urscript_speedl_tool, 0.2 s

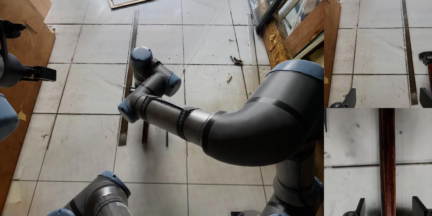R -73 849 480, 0 100 0, -100 0 4, 68. L -338 462 336, -1 88 47, 100 2 -1, 88. Camera 892, -1 89 47, 100 1 0

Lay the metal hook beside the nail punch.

speedl(in_tool([0.000, 0.000, -0.030, 0.00, 0.00, 0.00]), a=5) # right
rq_move(57) # right
speedl(in_tool([0.000, 0.000, 0.000, 0.00, 0.00, 0.00]), a=5) # left
rq_move(1) # left
